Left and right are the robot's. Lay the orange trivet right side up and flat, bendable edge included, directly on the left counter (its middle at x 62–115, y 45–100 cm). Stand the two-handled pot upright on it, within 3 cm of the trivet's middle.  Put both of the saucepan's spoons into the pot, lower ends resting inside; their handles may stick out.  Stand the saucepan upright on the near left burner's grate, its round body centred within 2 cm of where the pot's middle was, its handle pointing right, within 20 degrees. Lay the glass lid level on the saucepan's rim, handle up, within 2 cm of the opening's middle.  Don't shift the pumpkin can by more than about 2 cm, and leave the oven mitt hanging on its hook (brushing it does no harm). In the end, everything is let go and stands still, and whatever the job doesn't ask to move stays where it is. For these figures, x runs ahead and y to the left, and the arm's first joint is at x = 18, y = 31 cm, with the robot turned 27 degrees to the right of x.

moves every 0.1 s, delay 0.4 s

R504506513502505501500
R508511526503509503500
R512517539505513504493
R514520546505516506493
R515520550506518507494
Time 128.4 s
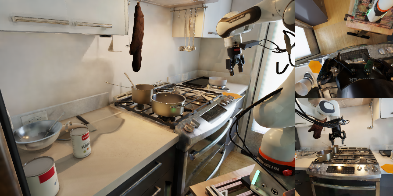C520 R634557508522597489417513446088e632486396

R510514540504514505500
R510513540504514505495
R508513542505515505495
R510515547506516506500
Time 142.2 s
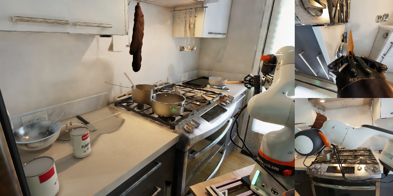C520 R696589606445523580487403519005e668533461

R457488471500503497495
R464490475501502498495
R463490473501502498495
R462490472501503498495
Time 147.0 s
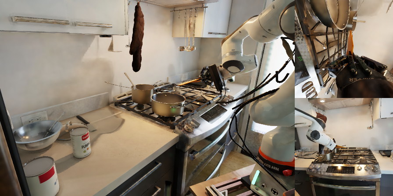C520 R580567528440542568464410524005e619488381

R467484476499494499495
R464483473499494499495
R462483471499493499495
R463483472500493499495
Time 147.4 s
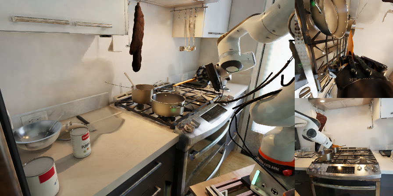C520 R571564520436544563462411523005e619490374

R461484470500493499495
R460484469499493499495
R459485467499492499495
R466486474500494499495
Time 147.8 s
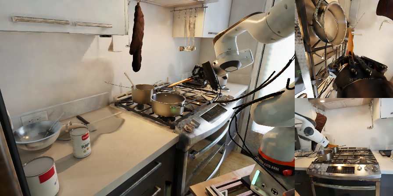C520 R562562512433546558459411522005e620492368

R466486473500494499495
R465488472499493499495
R460488468499492499495
R465489473499494499495
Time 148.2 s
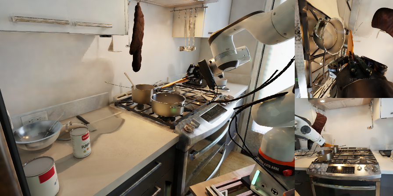C520 R552561503429547552457412520005e622494363

R464490472499493499495
R463491470499493499495
R460492467499492498495
R465491472499494499495
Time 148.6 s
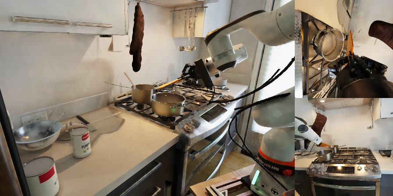C520 R543560495426549547454413518005e624495360

R464492471499493499495
R463493470499493499495
R459496467498492498495
R463494473499493499495
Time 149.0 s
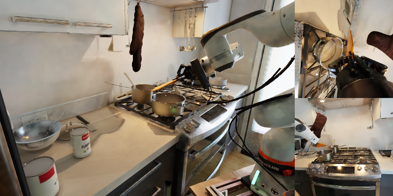C520 R535560487424551541452414517005e626496357

R462497472498493498495
R461499471498493498495
R458503468498492498495
R462501473498493499495
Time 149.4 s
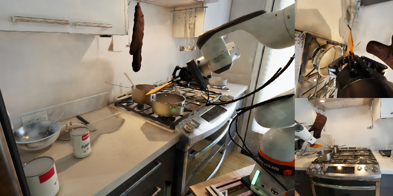C520 R527562478423553535449416515005e628497356

R463506474498493498495
R464511474497493498495
R462517471497493497495
R465513476497494499495
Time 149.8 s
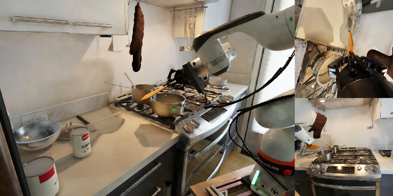C520 R520564469422556529445417513005e628497355

R465515476497495499495
R465517475496494499495
R463521472496493499495
R466516476497494499495
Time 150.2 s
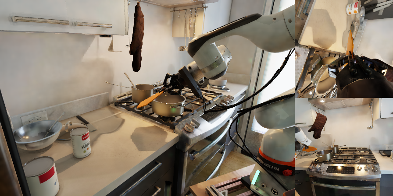C520 R514571461423560523440420510005e627497357

R466518476498494500495
R466520475498493500495
R465522474498493500495
R469514481498494500495
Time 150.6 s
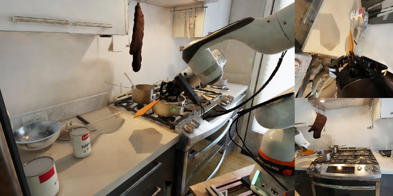C520 R510579454425564517436424511005e625495360

R471513487498496501495
R474511493499497503495
R475512495499497503495
R477508497499497503495
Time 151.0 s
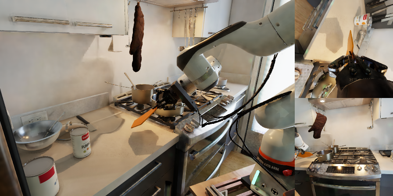C520 R506588447427568512433426509005e623493365

R477505499499498503514
R477502500500498504500
R478501500500499504496
R479501499500499504489
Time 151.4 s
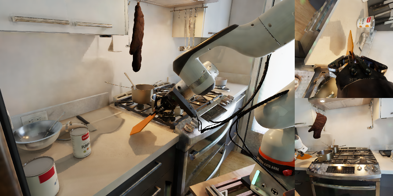C520 R505594444428569510432427509005e620491369

R479501499500498503485
R479498498500498503491
R479498498500498504505
R479500498499499504505
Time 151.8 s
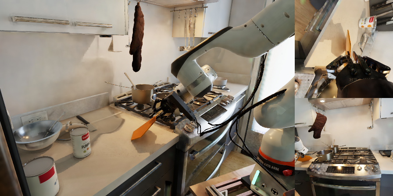C520 R504598444428569510432427508017e617490373

R480500497499498503505
R479497498499498503500
R479493498499499504500
R479491498499499504500
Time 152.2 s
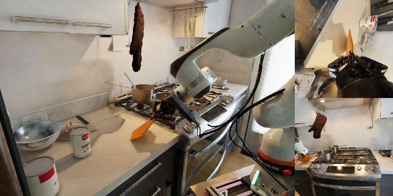C520 R504600445428569510432427508008e616490374

R479490498500499504500
R479490498500499504500
R479490498500499504500
R480490498500499503500
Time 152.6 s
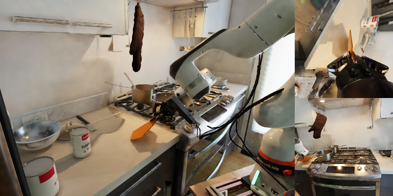C520 R504602444428569510432428508011e614490376

R480491499500498503500
R480491499500498503500
R480491499499498503500
R480491498499498503500
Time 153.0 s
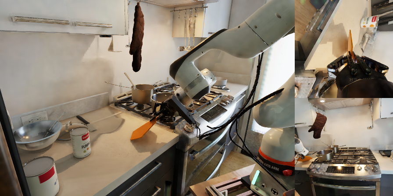C520 R504602444428569510432427508011e614490376

R480491498500498503500
R481491499500498503500
R481490499500498503500
R481490499500499503500
R481490499500499503500
R481490499500499503500
R480491498499498503500
R480491498499498503500
R483492498499499503500
R486494499
R487495499
R488495499
R488495499
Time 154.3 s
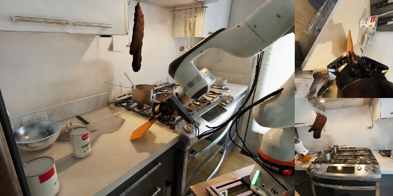C520 R502601444427568509432427508011e614490377

R490498498
R492501498
R495504498
R498507498
R502512497500498502508
R506516496500498502508
R509521495500498502510
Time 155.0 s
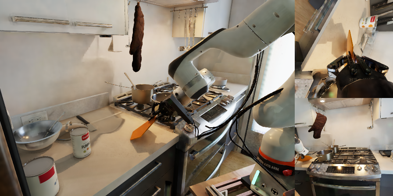C520 R502601444427568509433427508011e614490377

R510524494499498502500
R505517495499498502500
R502516495499498502505
R499514496499498502505
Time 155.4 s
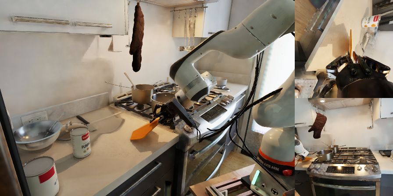C520 R505606444428568510432427508019e613489378

R498514495499498502500
R497510495499498503500
R495508496499498503500
R494506496499498503500
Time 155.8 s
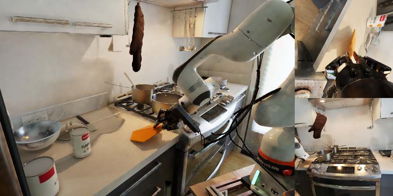C520 R510613444429569510431428508026e611490379

R493506496
R493506496499498502500
R493506496
R493506496
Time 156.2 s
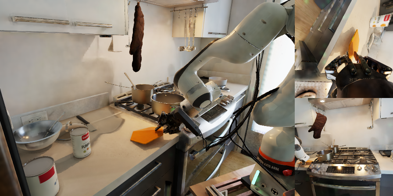C520 R512617444429570510431429508028e609489382

R492503497
R491500497
R490498497
R490496497499499503500
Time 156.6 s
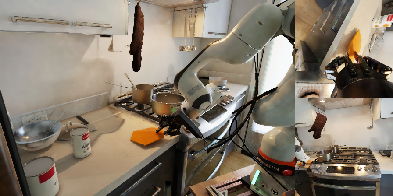C520 R513620443430571509430429508028e608489384

R489496497499499503500
R489496497500499503500
R489496497
R489495497500499503500
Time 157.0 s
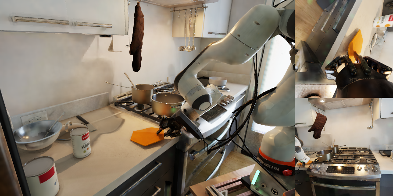C520 R514621443430571509430430508028e608489385

R489495498500499503500
R489495498500499503500
R489495498500499503500
R489495498500499503500
R489495498500499503500
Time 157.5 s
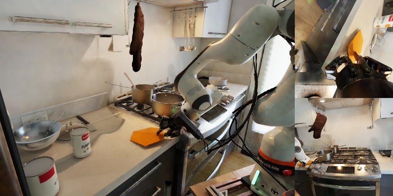C520 R514621443430571509429430508028e607489385

R489495498499499503500
R491495499
R493496500
R495497500
R496498501
R496498501
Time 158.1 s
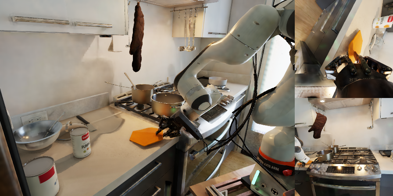C520 R513621442429570509430429508028e607489385

R497498501
R497498500
R497498500
R497498500
R497498500
R497498500
R497498501
R498498501
R498499501
hold
